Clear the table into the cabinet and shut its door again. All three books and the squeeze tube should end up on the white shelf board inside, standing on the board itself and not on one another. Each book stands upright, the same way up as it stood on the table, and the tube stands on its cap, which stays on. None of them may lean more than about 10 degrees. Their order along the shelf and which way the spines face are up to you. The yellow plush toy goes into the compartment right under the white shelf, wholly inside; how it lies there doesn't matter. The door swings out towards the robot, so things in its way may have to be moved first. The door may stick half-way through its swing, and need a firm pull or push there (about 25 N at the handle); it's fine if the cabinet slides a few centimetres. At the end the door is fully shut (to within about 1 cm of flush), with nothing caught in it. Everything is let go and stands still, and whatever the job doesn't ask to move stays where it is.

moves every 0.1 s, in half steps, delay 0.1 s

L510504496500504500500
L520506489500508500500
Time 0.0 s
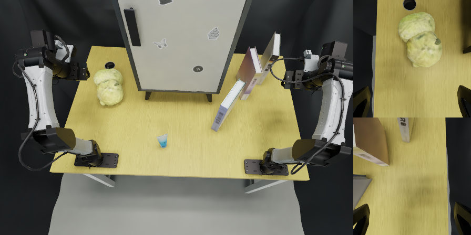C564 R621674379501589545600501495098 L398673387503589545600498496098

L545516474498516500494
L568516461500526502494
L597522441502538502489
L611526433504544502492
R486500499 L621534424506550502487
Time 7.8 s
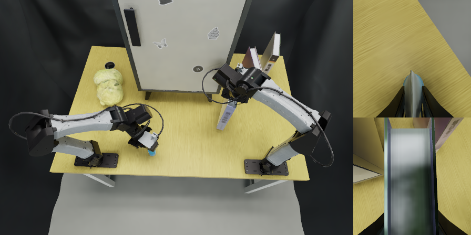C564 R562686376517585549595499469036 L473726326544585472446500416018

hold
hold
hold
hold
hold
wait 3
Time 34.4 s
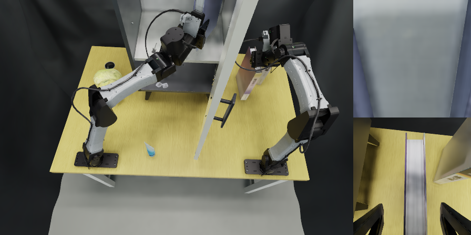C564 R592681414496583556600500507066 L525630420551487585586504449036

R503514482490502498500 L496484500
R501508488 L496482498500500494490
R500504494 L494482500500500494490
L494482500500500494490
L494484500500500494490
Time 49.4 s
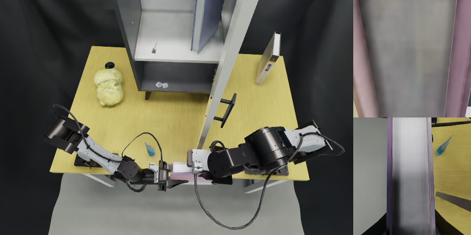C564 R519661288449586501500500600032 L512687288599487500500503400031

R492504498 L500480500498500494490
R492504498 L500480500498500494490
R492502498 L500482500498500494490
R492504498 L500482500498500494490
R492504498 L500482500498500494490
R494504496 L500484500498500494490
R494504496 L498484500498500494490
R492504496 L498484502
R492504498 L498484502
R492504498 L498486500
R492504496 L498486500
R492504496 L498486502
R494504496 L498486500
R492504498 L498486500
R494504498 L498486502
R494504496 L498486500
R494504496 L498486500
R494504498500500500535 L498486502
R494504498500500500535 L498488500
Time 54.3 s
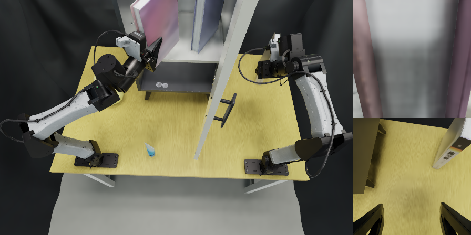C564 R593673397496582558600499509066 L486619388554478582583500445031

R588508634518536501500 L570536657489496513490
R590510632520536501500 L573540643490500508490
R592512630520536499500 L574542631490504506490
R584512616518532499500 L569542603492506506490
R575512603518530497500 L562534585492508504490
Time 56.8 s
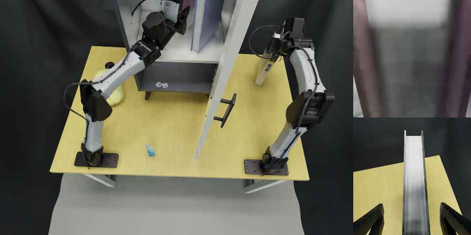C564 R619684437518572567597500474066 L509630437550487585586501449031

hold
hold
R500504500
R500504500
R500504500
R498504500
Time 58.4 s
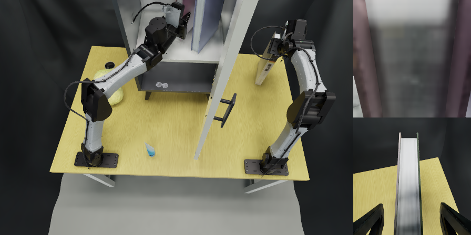C564 R622686439518571568597500475064 L510638439550488586586501449031

R498584538498492500492 L489492486
R498574532496494502500 L489488486
R497552524 L489488488498500502516
R497534518 L489488488498500502516
R499530512 L489486488498500502515
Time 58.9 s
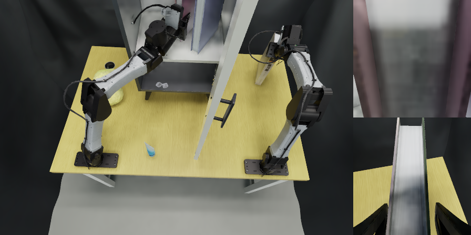C564 R622695443516571569597500477054 L509636438550482585586500449039

R498532510 L498524498489500513500
R498534508496496500500 L517574515479500521500
R498534508494496500500 L529610529471500527500
R498534504494496500460 L532616533469500529500
R498526502496498500460 L531612531471500527500
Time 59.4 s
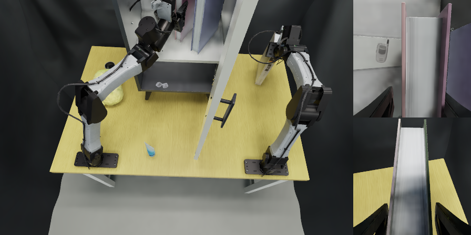C564 R623696444516570569597500477047 L504622433548470583586497449046

R500500500500500500462 L500500500500500500500
R500500500500500500469 L500500500500500500500
R500500500500500500469 L494484492
R500500500500500500469 L496490494
L496496496
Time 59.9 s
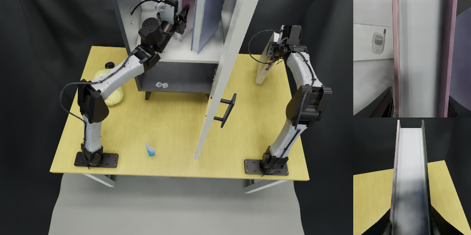C564 R622695445515569570598501478032 L506626435548472583586498449046

L496498496
L496498496
R500492500 L491500486
R500484500 L487502479494500504500
R500468500 L474506455492500508500
R500450500498500498490 L459494430492500508500
R500444498 L444482411492500506500
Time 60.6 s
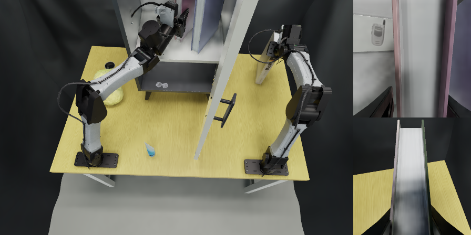C564 R622695445515570570598501478032 L505631434549477584586499449046

R500440494 L443474401494498506500
R500442494 L447482404494498506500
R500444500508500498490 L452502414490498510500
R500446504512500497490 L461516438489496513500
R500446506512500497490 L472522455489496513500
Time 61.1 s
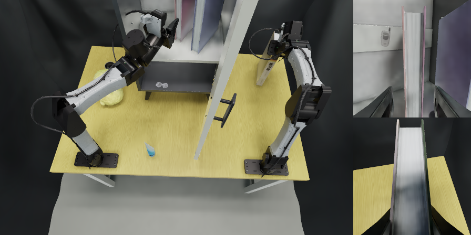C564 R622694444515574566598500478032 L495627416551480584585499448046

R500448506512500497490 L483518475492496510500
R500446506512500497490 L489518486494496508500
R500448510514500497490 L494514492496496508500
R503452514516500497490 L494510490496496506500
R503454516518500497490 L494506490496498506500
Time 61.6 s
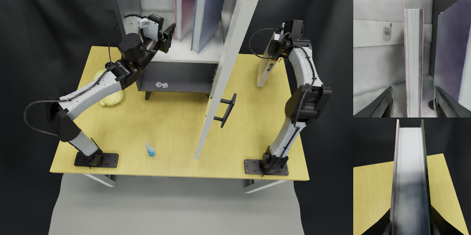C564 R622693442515576564598499479032 L493629413551484585586500448046

R501456516518500499490 L494506490496498506500
R503458516516500499490 L494502490
R501460514516500499490 L494498492
R502466510514500499490 L496498496
R500476506510500500490
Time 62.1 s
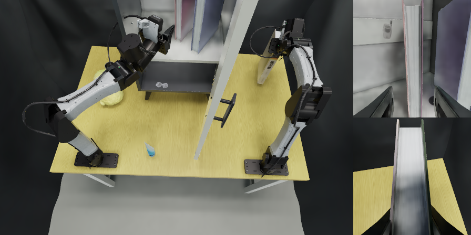C564 R622690444515573567598499479032 L493629412551487585586501449046

R500484500
R500490494
R500492494
R500494494
R500500496
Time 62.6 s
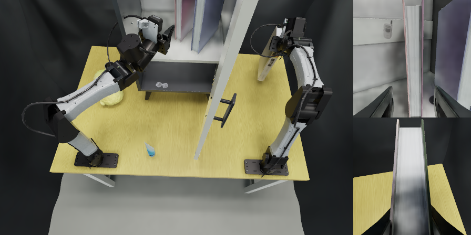C564 R622687445515570570598500479032 L492629412550487585586502449046

R500508498
R500512498
R500514498
R500514498
R500512498
R500510500
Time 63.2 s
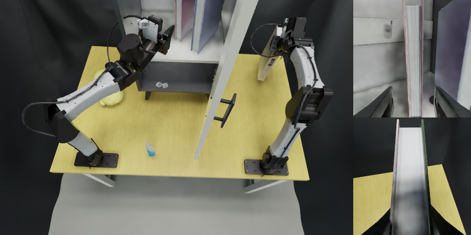C564 R622687445515570570598500479032 L492629412550487585586502449046

R500506500
R500506500
R500504500
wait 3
R494498490 L497502488
R487494479498496500490 L493504476
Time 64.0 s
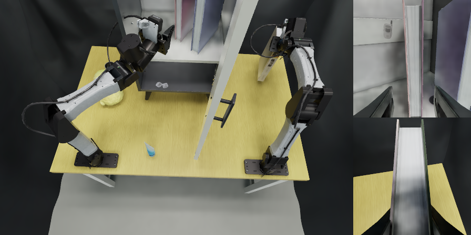C564 R622687444515570570598500479032 L492629412550487585586502449046

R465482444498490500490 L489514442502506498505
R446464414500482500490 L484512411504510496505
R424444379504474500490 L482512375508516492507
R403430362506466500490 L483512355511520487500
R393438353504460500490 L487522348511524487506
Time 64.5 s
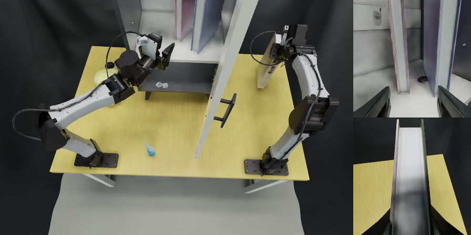C564 R617684430512571570599500484032 L492639397557490581582503443054

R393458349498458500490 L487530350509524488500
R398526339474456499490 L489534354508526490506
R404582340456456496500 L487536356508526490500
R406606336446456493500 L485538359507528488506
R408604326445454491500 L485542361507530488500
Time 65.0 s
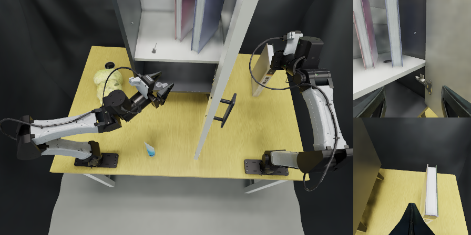C564 R598658402492551586600500510000 L492651363574486566567502426063

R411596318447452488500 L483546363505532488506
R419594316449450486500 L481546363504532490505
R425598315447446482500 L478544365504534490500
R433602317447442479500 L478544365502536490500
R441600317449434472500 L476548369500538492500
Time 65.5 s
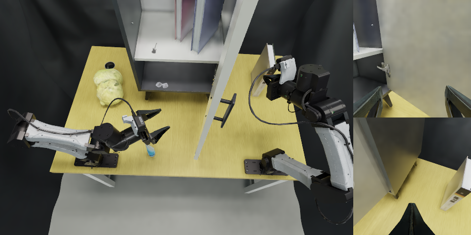C564 R579653368463549579590499543000 L490665331589483542543503410070

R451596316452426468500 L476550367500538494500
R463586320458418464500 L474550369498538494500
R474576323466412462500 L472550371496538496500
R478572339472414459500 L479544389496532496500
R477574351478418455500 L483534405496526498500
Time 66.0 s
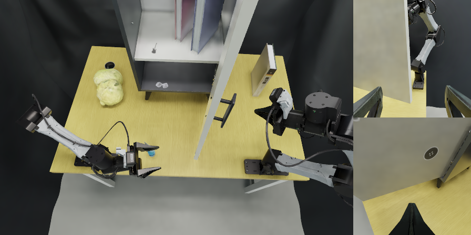C564 R566652332426551543550499587000 L486679300598484510511504401070

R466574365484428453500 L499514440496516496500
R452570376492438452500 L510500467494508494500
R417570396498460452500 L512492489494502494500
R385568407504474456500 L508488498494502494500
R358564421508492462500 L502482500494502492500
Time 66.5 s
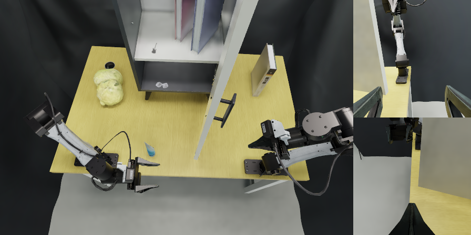C564 R554652302417556494495503600000 L486685289599486500501505400070

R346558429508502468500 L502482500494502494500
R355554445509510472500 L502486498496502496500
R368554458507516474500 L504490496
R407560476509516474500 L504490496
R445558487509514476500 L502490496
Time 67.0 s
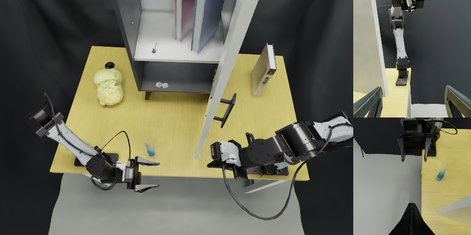C564 R522653289421561494495504600000 L486684289599485501501503400070

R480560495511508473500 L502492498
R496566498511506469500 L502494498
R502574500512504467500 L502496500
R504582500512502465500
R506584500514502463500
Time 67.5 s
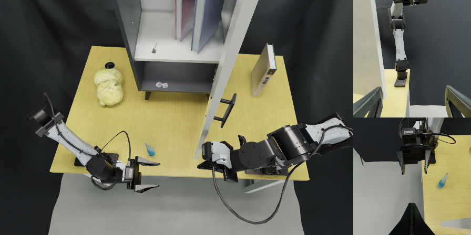C564 R517650288418557496499506600000 L486683289599484500500502400070

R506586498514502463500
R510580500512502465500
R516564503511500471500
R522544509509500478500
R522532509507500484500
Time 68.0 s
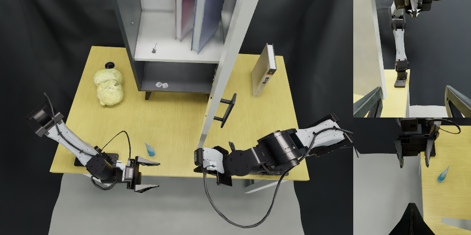C564 R515657287424565499500502600000 L486683289599483500500502400070

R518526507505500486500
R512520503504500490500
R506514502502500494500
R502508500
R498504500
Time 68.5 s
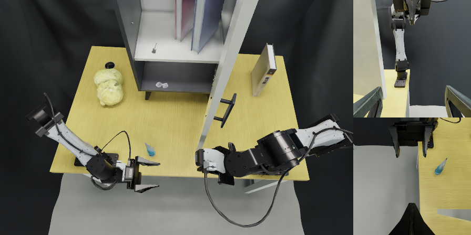C564 R518660288428570501501500600000 L486683289599483500500502400070

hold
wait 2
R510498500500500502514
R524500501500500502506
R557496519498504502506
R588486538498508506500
